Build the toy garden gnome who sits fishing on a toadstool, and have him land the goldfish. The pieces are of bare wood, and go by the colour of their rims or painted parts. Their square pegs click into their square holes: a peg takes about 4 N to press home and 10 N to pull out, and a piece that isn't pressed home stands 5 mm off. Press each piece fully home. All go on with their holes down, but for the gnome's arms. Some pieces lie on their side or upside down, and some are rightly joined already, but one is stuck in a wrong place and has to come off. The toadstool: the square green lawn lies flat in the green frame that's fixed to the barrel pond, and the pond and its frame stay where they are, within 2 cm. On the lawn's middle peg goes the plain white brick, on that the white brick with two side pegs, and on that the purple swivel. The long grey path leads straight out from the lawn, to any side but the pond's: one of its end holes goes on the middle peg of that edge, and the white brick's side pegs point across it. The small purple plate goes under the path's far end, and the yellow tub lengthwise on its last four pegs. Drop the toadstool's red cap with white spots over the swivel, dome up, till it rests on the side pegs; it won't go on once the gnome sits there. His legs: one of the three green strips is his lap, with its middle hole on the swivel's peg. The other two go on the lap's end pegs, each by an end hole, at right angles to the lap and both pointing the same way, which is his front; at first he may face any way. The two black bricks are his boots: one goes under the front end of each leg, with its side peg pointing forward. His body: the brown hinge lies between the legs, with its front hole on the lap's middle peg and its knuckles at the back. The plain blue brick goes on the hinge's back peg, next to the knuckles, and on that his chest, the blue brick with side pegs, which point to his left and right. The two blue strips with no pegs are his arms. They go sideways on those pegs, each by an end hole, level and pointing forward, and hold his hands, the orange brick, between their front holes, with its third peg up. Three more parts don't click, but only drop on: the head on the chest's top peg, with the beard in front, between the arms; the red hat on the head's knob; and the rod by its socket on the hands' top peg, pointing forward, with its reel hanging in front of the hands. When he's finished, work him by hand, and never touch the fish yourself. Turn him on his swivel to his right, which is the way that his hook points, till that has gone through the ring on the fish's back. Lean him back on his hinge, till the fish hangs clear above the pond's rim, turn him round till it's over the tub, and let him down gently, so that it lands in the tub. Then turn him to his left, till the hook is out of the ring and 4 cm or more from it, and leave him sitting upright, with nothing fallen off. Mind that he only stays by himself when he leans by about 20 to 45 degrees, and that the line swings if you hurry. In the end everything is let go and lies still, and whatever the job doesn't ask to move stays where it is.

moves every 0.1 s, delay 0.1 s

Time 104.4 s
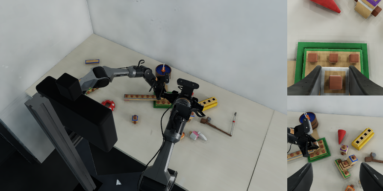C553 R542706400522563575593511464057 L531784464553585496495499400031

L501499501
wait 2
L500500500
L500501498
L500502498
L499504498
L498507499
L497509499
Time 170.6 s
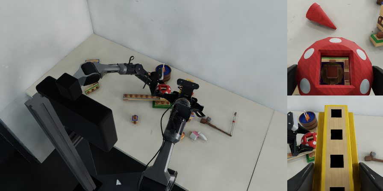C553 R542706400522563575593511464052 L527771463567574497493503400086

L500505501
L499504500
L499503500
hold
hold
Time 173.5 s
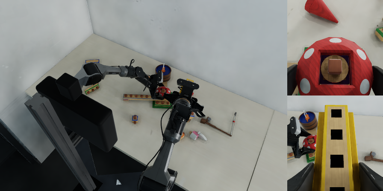C553 R542706400522563574593511464052 L527778464567574498494502400086

L501506500
L501503500500500500514
L501501501500500499514
L501501501500500499512
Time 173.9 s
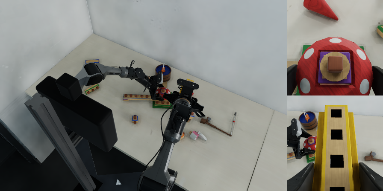C553 R542706400522563574593511464052 L527780464567574497494502400092

hold
hold
hold
hold
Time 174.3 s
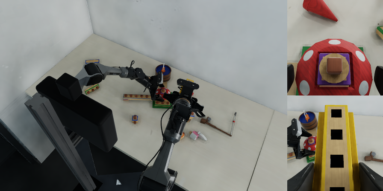C553 R542706400522563574593511464052 L527780463568574497493502400098

R503498509506504503490 L494493501
R507495519512508506490 L487486501
R509492525517511508490 L480474501499499500500
R508490526519511508490 L477463500498499498500
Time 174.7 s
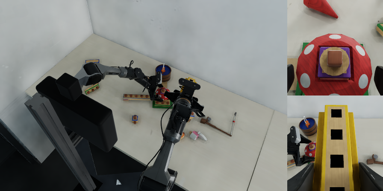C553 R543705403524558578590517460052 L525779464567574498494502400098

R505492519514507506490 L481468499
R503492518513506506490 L488465496494498497480
R502491519514505506490 L494462494490495495480
R502493517513505506490 L496465493490495496489
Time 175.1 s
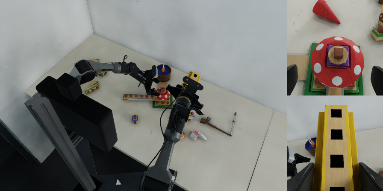C553 R545703409527547584584531455052 L520769465570572498498499400084

R501492517514504507490 L498461493489495494500
R499491518516504508490 L500456493487494493500
R498491515513503506490 L501461494489495493500
R496490515514502507490 L502456494489495492500
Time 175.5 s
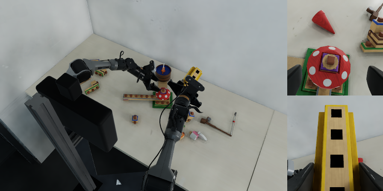C553 R546702415529536589578545456052 L519759463574568495505487401079

R495489515516501508490 L502452492488495492500
R495490513514500506490 L501458493489496493500
R493490513514500507490 L500455491488496492500
R491489513515499508490 L500453490487496492500
